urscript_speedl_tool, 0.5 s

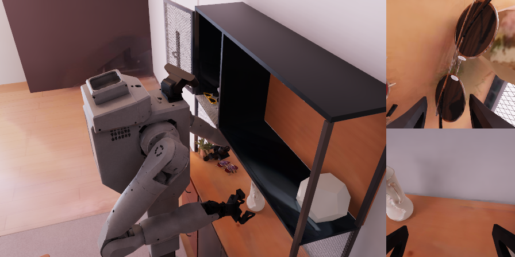R 257 1218 1111, 84 36 40, 43 0 -90, 89. L 170 1485 1831, -28 84 46, -48 -54 69, 46. Base. Head 17 57. Camera 1521, 0 56 83, 100 0 0

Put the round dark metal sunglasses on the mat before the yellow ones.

speedl(in_tool([0.000, 0.000, 0.000, 0.00, 0.00, 0.00]), a=5) # right
rq_move(3) # right
speedl(in_tool([0.002, -0.009, 0.010, -0.03, -0.01, 0.02]), a=5) # left
rq_move(164) # left
set_base([0.000, 0.000, 0.000])
set_head([0.00, 0.00])
